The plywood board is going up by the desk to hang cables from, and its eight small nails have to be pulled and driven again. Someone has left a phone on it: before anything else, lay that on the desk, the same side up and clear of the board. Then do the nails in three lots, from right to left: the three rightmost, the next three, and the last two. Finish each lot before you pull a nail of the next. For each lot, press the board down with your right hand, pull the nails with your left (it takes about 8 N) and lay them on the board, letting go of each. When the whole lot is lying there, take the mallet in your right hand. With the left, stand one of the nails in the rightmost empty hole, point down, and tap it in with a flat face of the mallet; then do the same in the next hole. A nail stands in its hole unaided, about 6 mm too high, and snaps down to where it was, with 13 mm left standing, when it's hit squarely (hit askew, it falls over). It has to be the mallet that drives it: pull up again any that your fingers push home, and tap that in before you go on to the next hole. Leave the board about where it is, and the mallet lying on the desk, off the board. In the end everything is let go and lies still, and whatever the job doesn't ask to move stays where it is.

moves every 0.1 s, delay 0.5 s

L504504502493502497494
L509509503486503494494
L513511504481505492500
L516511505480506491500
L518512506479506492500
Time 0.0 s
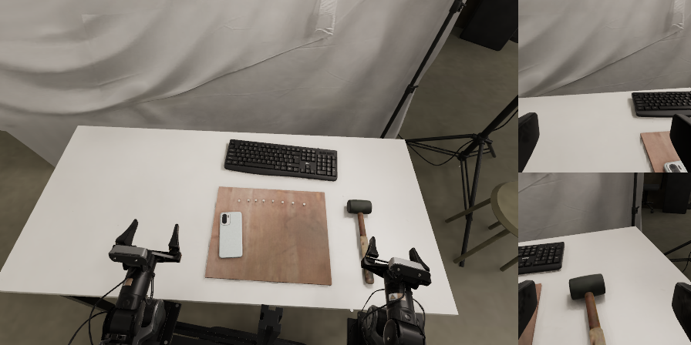C556 R596690320522522595596509475100 L438677328509508599599507491100

L519513506478505493500
L519513506478505494500
L520514506478504495500
L521515506478504496500
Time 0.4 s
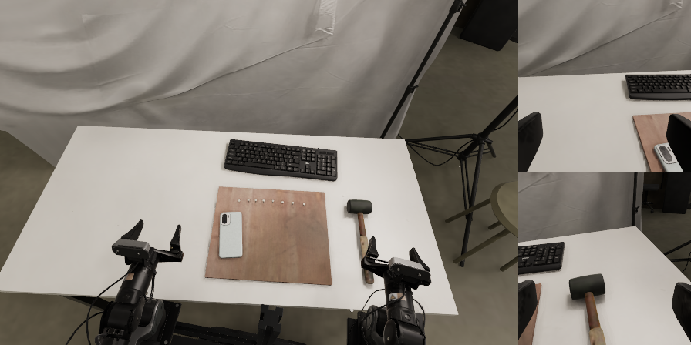C556 R596690320522522595596509475100 L441681330513526596599501486094

L522515506477503497500
L522515507477502499500
L521516508478502500500
L521517508478502501500
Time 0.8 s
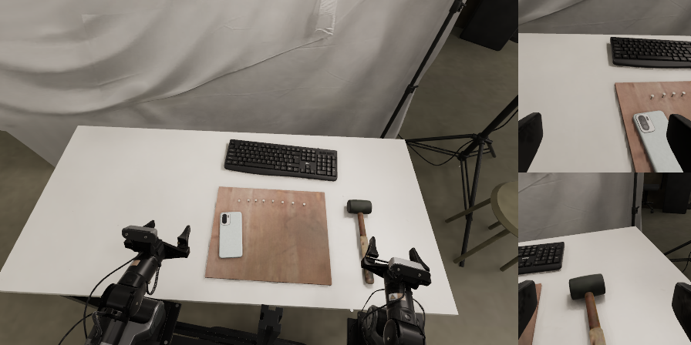C556 R596690320522522595596509475100 L447687332520552583598492481094

L523518508478502502500
L525519507477501503500
L526520507477500503500
L527521508478499503500
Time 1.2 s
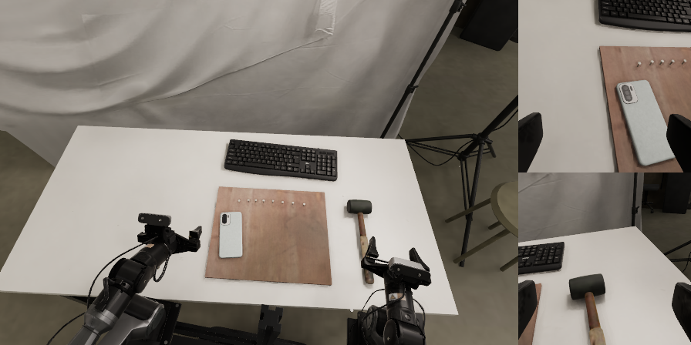C556 R596690320522522595596509475100 L453692335522570568597487482094

L527522508478498504500
L529523508478497505500
L529522508479496505500
L521515505485496503500
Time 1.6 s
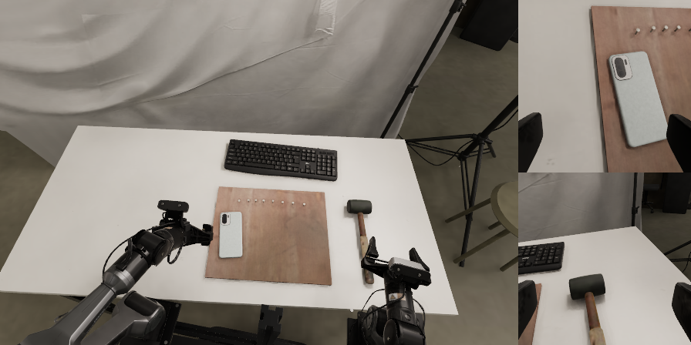C556 R596690320522522595596509475100 L461699338519586547598487483094

L518514503487496503500
L517513502488495503500
L517512503488495503500
L515510502490496503500
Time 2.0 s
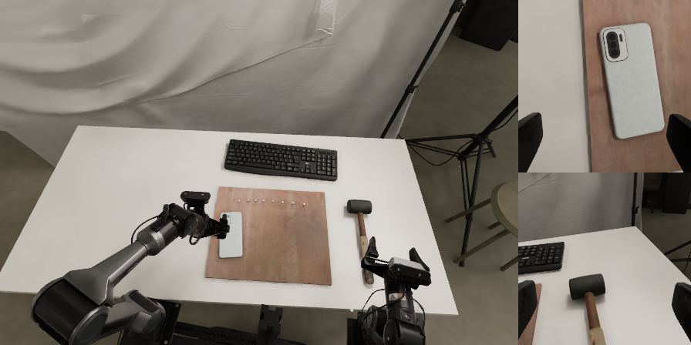C556 R596690320522522595596509475100 L469708342511596524599492488094

L513508501491496502500
L511507499492495502500
L510506499493495502500
L510505499493495502500
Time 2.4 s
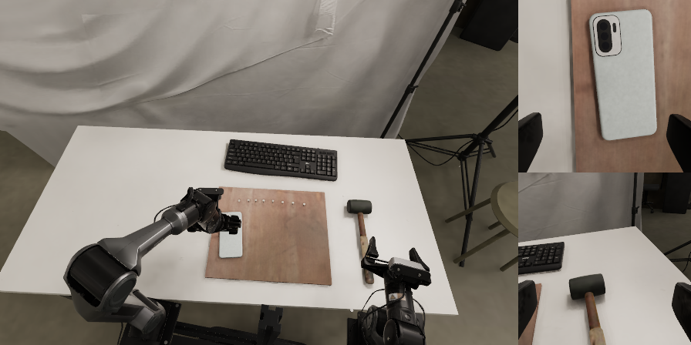C556 R596690320522522595596509475100 L474714344505599512600496494094

L509505500493495502500
L509505499493495502500
L507503498495497501500
L506501497497498501500
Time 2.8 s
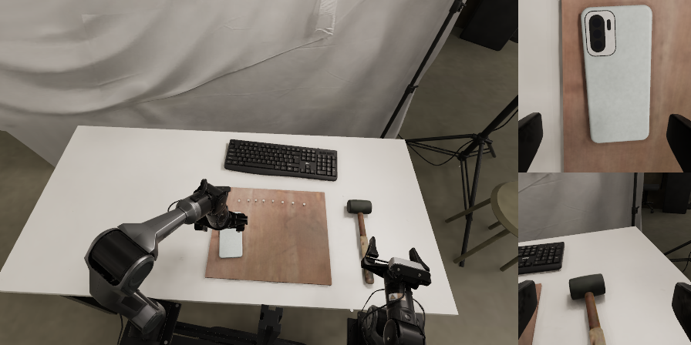C556 R596690320522522595596509475100 L477716345502600504600499498094

L504500497
L504500498
L503500498
L503500498
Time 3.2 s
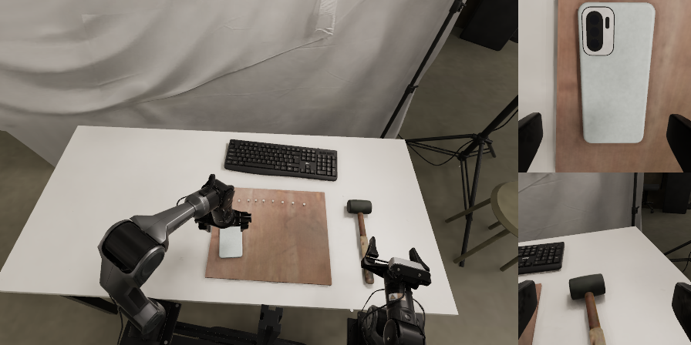C556 R596690320522522595596509475100 L479718345499600498600501503094

L502500498
hold
hold
hold
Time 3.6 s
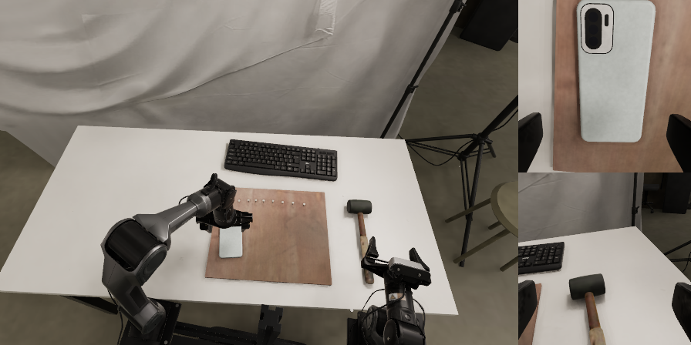C556 R596690320522522595596509475100 L480718345498600498600502504094

hold
L502512504
L503524508
L503520508
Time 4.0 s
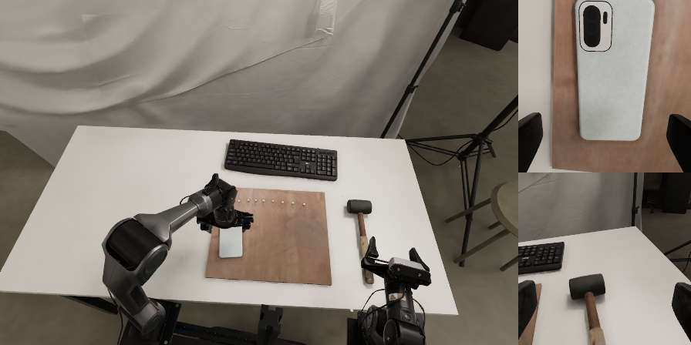C556 R596690320522522595596509475100 L480719345498600497600502504094

L504521509
L503521509
L503522509501500499500
L502516506
L501513504
L501512503
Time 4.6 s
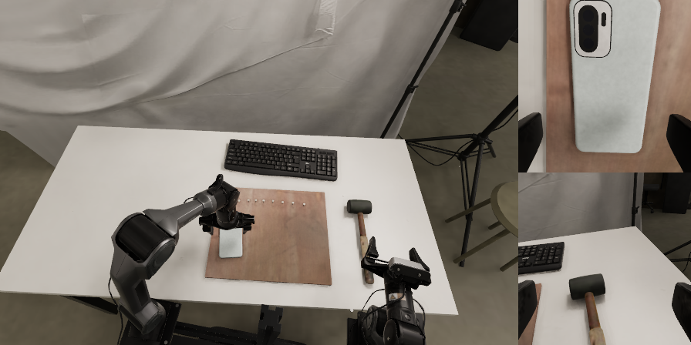C556 R596690320522522595596509475100 L481726346497600495600503504094

L500512502
L499512500
L498512500
L498512500
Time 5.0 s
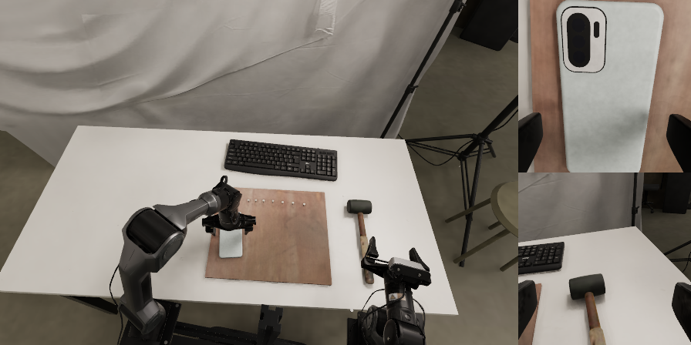C556 R596690320522522595596509475100 L482730348497600495600503505094

L498512500
L498509500
L498506499
L499504499
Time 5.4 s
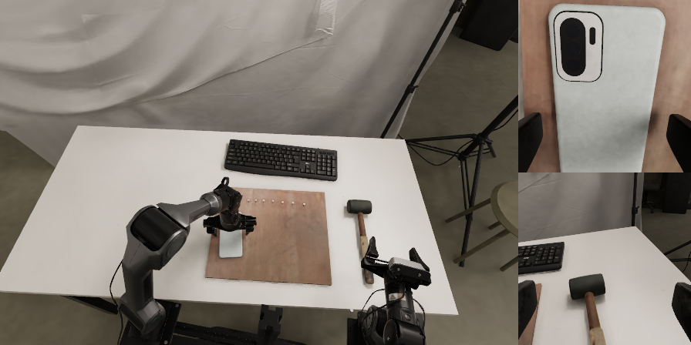C556 R596690320522522595596509475100 L482733348498600496600503506094

L499503499
L499503499
L499503499
L499502500
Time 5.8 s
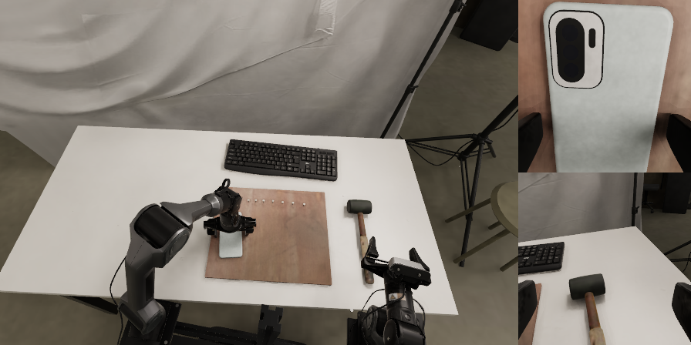C556 R596690320522522595596509475100 L482736348498600496600502506094

hold
hold
hold
L499501499500500500466
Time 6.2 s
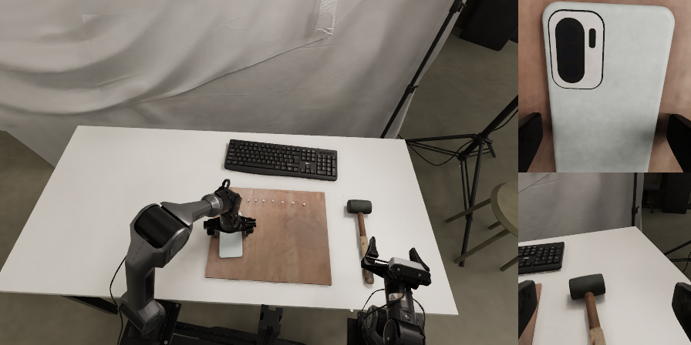C556 R596690320522522595596509475100 L482736348498600496600502505094

L499501499500500500466
L498501499500500500481
L498501499499500500485
L498501499499500500485
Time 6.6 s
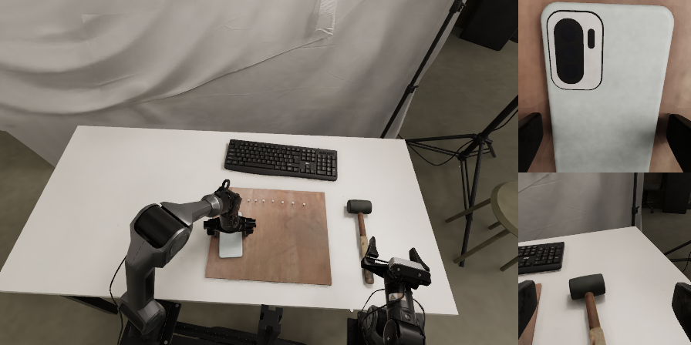C556 R596690320522522595596509475100 L482736348498600496600502505094

L499501498499500500485
L499491498
L499480499
L487479507500501500490
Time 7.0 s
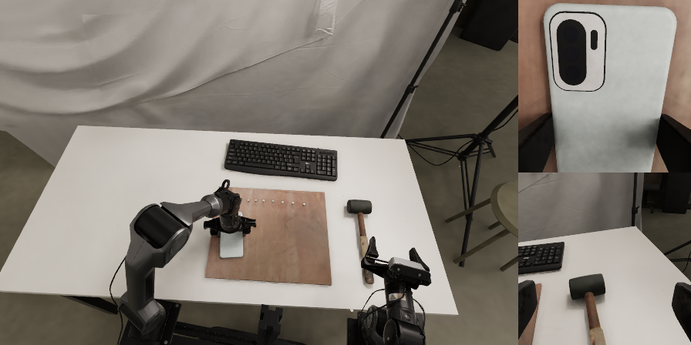C556 R596690320522522595596509475100 L482736348499600497600501504075

L475479517
L473482523502502499490
L470485526503500499490
L469486529503499499490
L472487528503498499490
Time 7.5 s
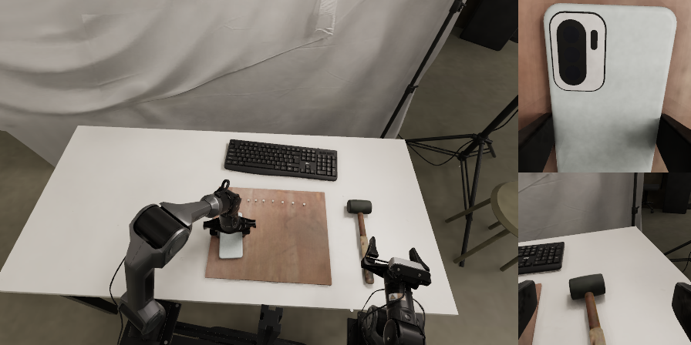C556 R596690320522522595596509475100 L481735347498600494600503504075

L470489529503498499490
L468492528503497500490
L469493526502497500490
L468494527
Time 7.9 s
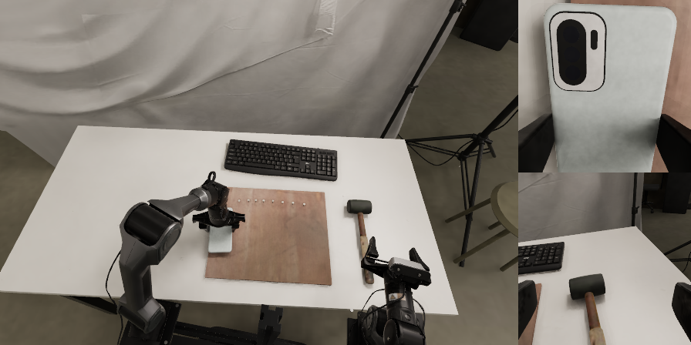C556 R596690320522522595596509475100 L470733354498600494600502503075

L466495528
L468495526
L470497525
L473498523501503500490
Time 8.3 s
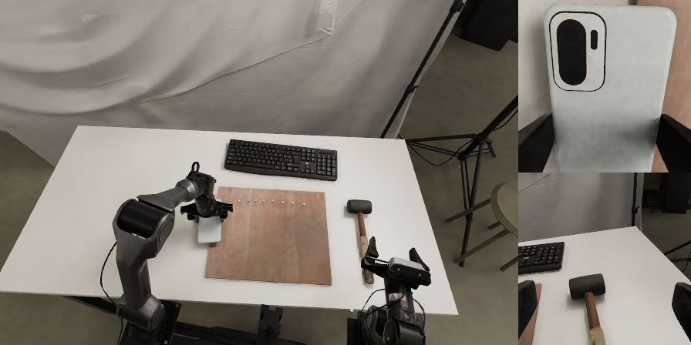C556 R596690320522522595596509475100 L461733361499600495600501507075

L476498521501504500490
L479497518501504500490
L484496515
L490498511
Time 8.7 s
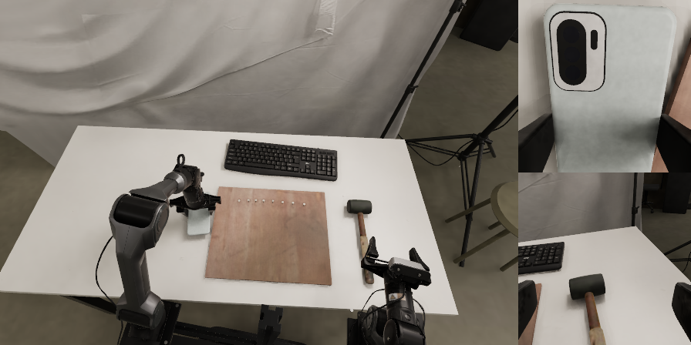C556 R596690320522522595596509475100 L451734368500600495600501508075

L495500509
L497500508
L498500509
L498502508
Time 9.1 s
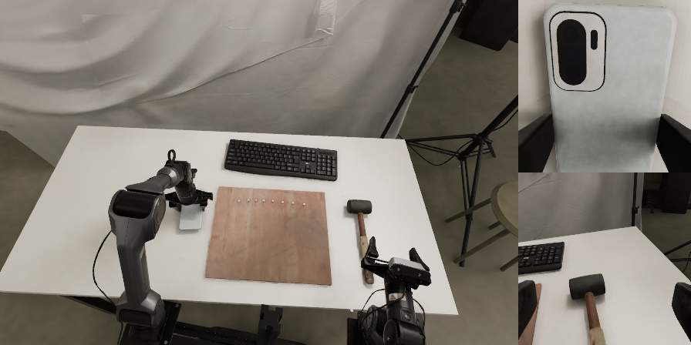C556 R596690320522522595596509475100 L445736373500600494600500504075

L498504507
L498505506
L498504504
L498504504
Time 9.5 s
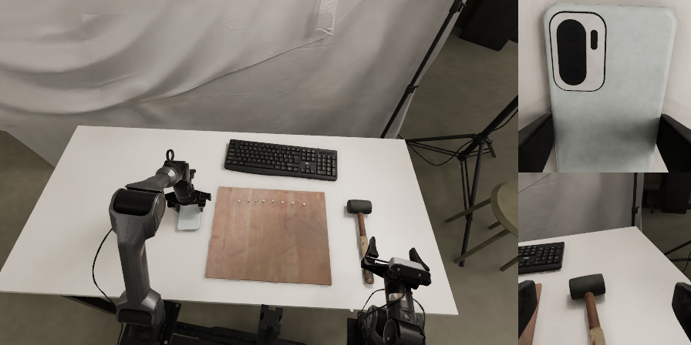C556 R596690320522522595596509475100 L444738373500600493600500503075

L498504504
L498504504
L498504504
L498504504
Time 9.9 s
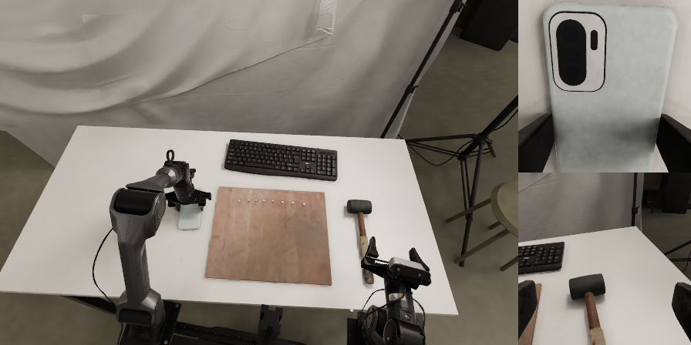C556 R596690320522522595596509475100 L444738374500600495600500503075

L498504504
L498504504
L498504504501500501519
L498504504501500501519
L498503504501500500513
L498503502
L499503502
L499503502
L499503501
R495503507495496500460 L499488501
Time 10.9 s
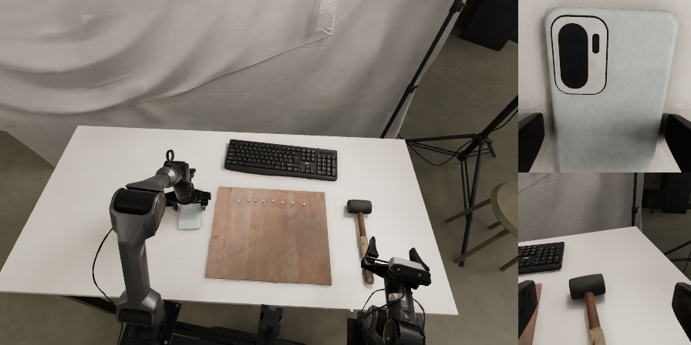C556 R596690320522522595596509475100 L444738374500600496600500503093

R489505514490492499460 L499473501
R488503516490491499460 L499466501
R484501521489488498460 L510466502508503501460
R479504526488486497460 L521471503515508501460
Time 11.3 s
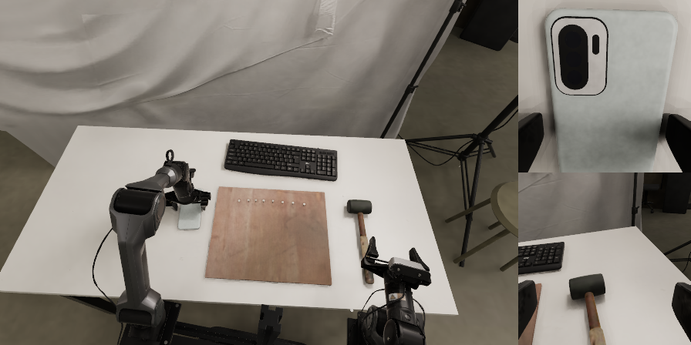C556 R596690320522523595597509476092 L444738374500600496600500502093

R474509529487484496466 L532478501519512501460
R472511529488484496482 L539482501520514500460
R479507522492489496500 L530485502516511500470
R479510520493489496500 L530485503514510499487
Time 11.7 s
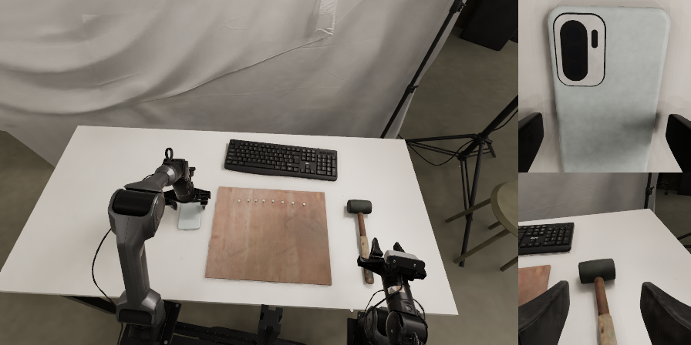C556 R592694324512536593598507484034 L444733374500600496600500502078

R475514520492488496500 L533484502515511498500
R476514518493488496500 L531484502514510498500
R474516516494488496500 L535484502514511497500
R472519515494487496500 L537484502514512497500
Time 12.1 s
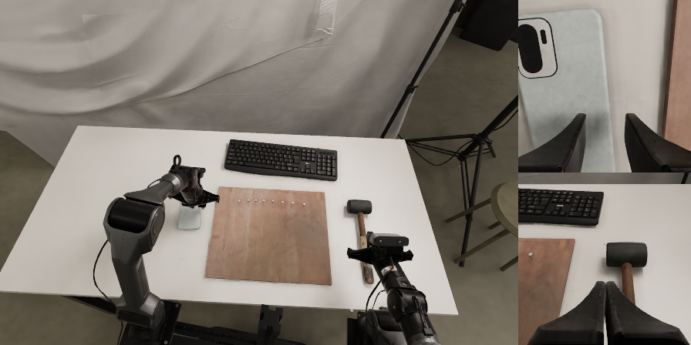C556 R583700333497551586600504501000 L456730372501599513599500487018

R472520514494487496500 L537484501513512497500
R471522512493487496500 L538484501513512496500
R470524510493487497500 L539484501513512495500
R469526508493487497500 L540483501514512495500
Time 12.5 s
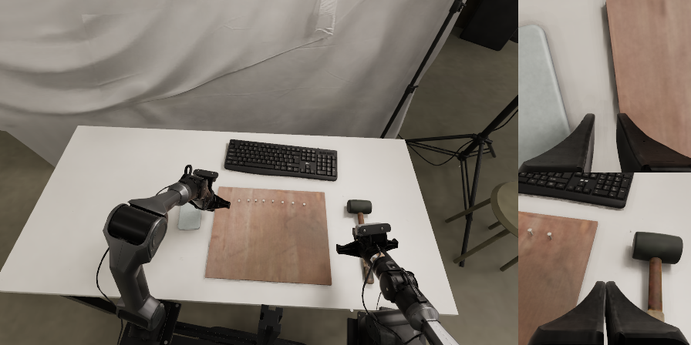C556 R576706338488561579599502513000 L466728370506597524597500476016

R468528504493487498500 L542483500514512494500
R468529502493488498500 L542483500513512494500
R469530500493488499500 L542483500513511493500
R478520501496492499500 L530484501510508495500
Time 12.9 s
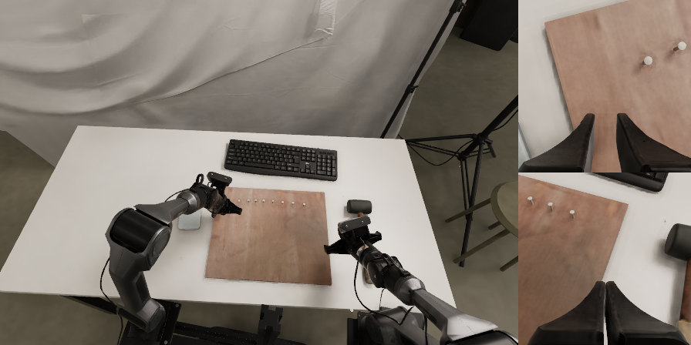C556 R567716341480570568596499528000 L478727368513593534593500463016

R491516496495496498500 L532485500510508494500
R502516490493498497500 L538486499511510493500
R507518487492499496500 L541486499511510492500
R509518485491500495500 L544488497512511491500
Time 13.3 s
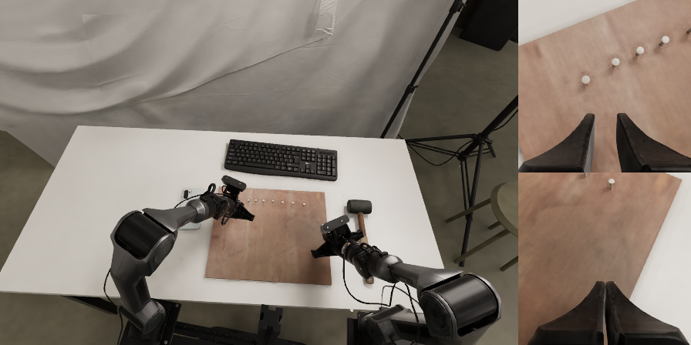C556 R557727341474578557591500542000 L491725367524588542587500450016

R511517483491500495500 L545488497513511491500
R511515484492501495500 L542488498512510491500
R510513486493501496500 L540487498513510490500
R508512488494500496500 L537487499513508488500
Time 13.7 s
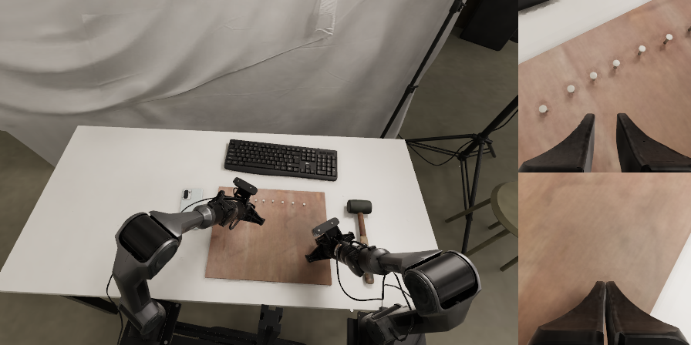C556 R554732339472582551589501546000 L502722365534581547581500442016

R507510489495500497500 L533487499512507488500
R509512487494500496500 L522488499508505492500
R510513485493501496500 L512490500504503495500
R509512485493501496500 L506491501502501497500
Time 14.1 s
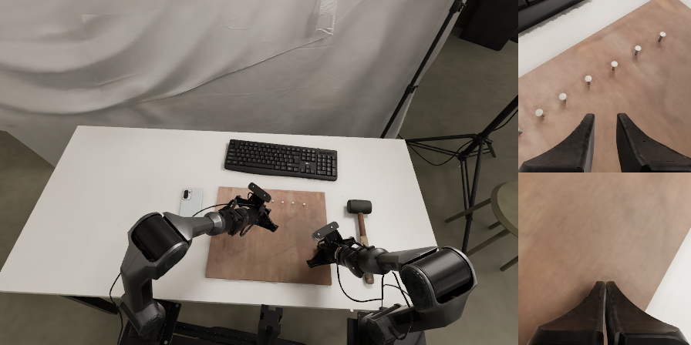C556 R557736335476586545589501546000 L515721363547572551573501432016

R511514483492501495500 L504491501
R512516480491501495500 L503491501
R513516479490500495500 L503491501
R513517478490500495500 L503491501
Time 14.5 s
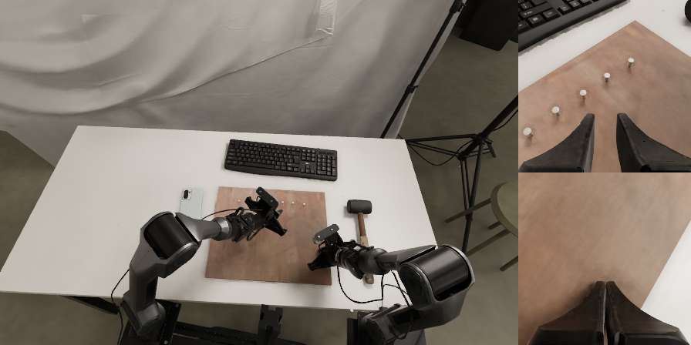C556 R557737333477587543589501546000 L522720362556563554569501428016

R514518477489501494500 L503492501
R515519475488501493500 L503492501
R515519475488500493500 L502494501
R515518475489500494500 L502496501
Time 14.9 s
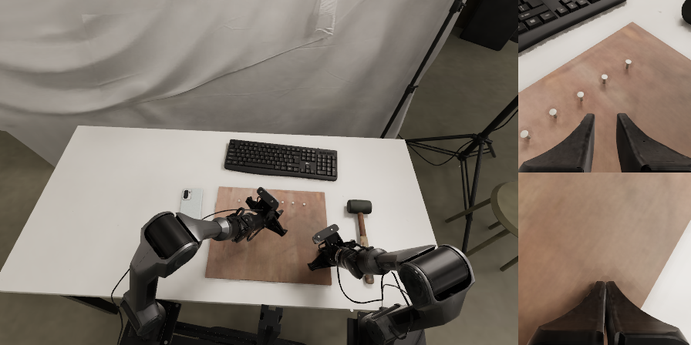C556 R557737333477587543589501546000 L522720361556563554569500428016

R515518476489501494500 L501498501
R515518476489501494500 L501498500
R515518476489500494500
R515517476489501494500
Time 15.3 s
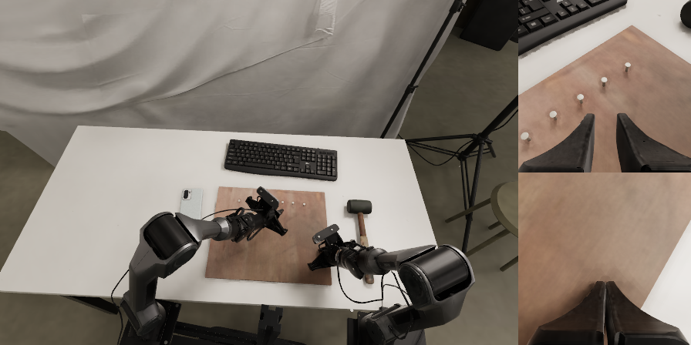C556 R557737333477587543589501546000 L523719362557562554569500428016

R515517476489501494500
R515517476489501494500
R515517476489501494500
R515518476489501494500 L513504507500502501500
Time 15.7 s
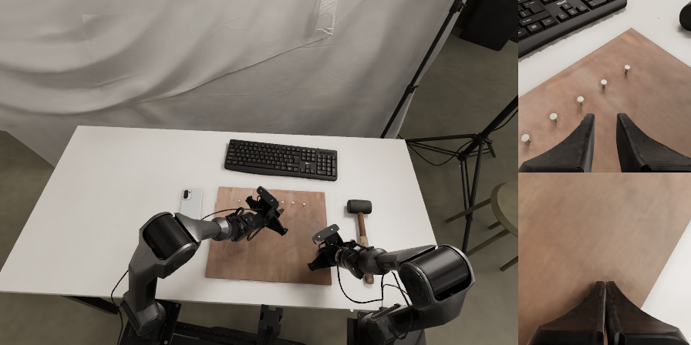C556 R557737333477587543589501546000 L523718362557562554569500428016

R515518476489501493500 L526509514
R515517476489501494500 L522512511
R514517476489500494500 L522519510498502503500
R515517476489501494500 L522522512497502503500
R515518476489501494500 L519520511497501503500
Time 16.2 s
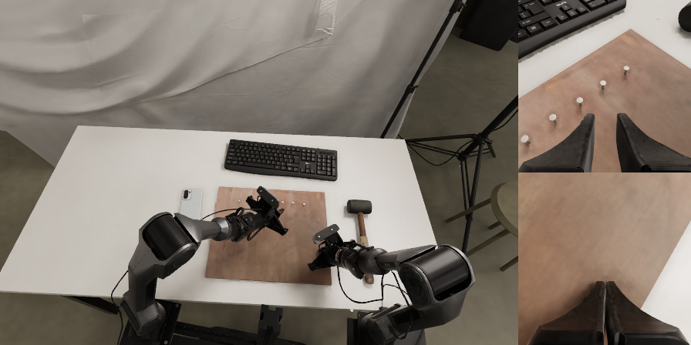C556 R557737333477587543589501546000 L524717362558561555569500427016

R515518476489501493500 L517519509497501503500
R515517476489501494500 L515518507498501503500
R514517476489500494500 L514518507498501503500
R515517476489501494500 L511517505498501503500
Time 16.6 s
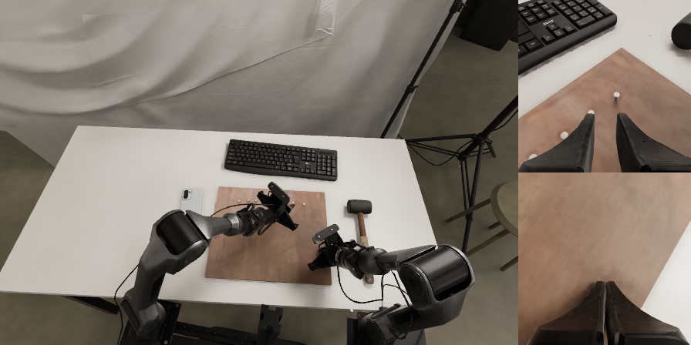C556 R557737333477587543589501546000 L534719367560559554567500425016

R515518476489501494500 L508516504497501503500
R515518476489500494500 L503514502497500503500
R515517476489500494500 L501515501497500503500
R515517476489501494500 L500517500498500503500
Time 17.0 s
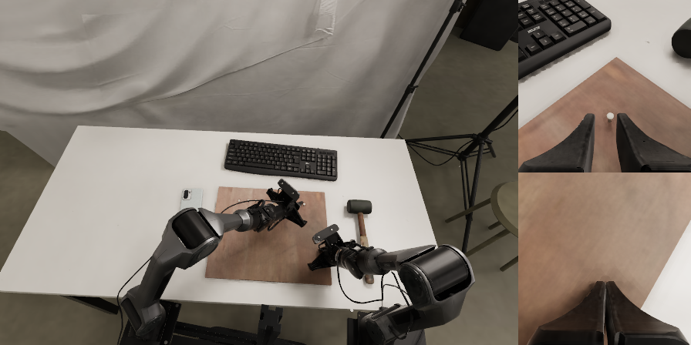C556 R557737333477587543589501546000 L541721370561559553565500424016

R515517476489501494500 L500519501498500503500
R515517476489501493500 L500519501498500503500
R515517476489501493500 L500518502498500502500
R515518476489500493500 L499514501
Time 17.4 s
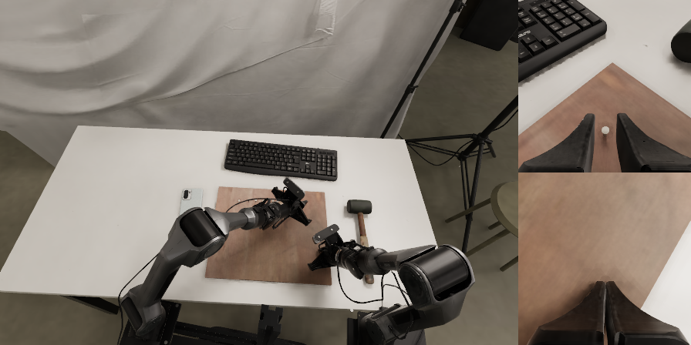C556 R557737333477587543589501546000 L544723372561559552564501424016

R515518475489501494500 L499512500
R515518476489501494500 L499509500
R515518476489501494500 L498508500
R515517476489501494500 L498508500
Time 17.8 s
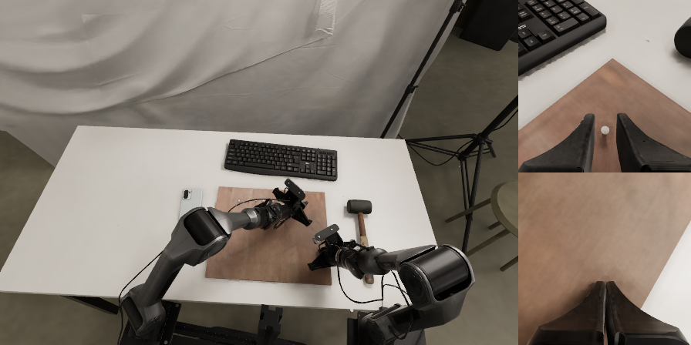C556 R557737333477587543589501546000 L545726372561560552564501423016

R514517476489501494500 L498508500
R515517476489501494500 L498507500
R515517476489501494500 L499504500
R515517476489501494500
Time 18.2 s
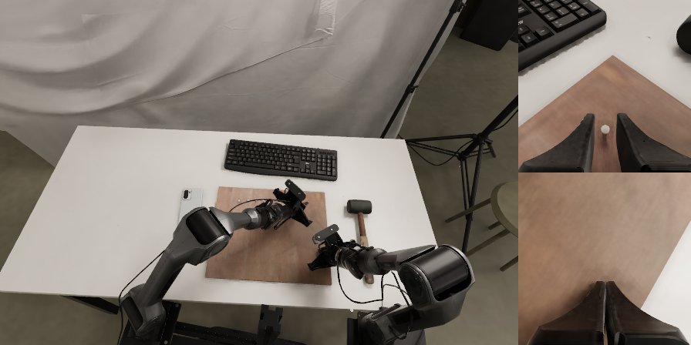C556 R557737333477587543589501546000 L545727373561560552564501423016

R515518476489501494500
R515518476489501494500
R515518476489501494500 L501503501
R515517476489501494500 L503505502
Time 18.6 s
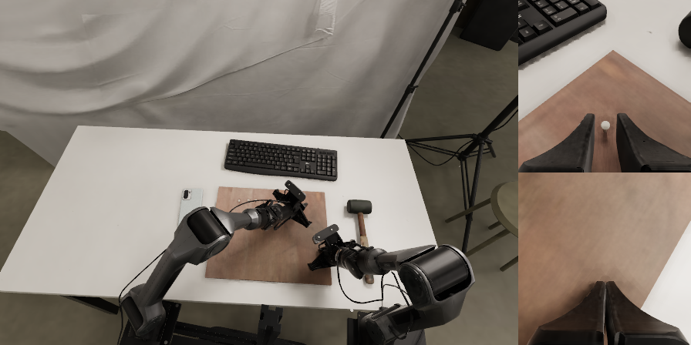C556 R557737333477587543589501546000 L545729372560561551564501423016

R514517476489501494500 L503505502
R514517476489501494500 L501506501
R515517476489501494500 L500507500
R515518476489501494500 L499508500
R515518476489501494500 L500507500
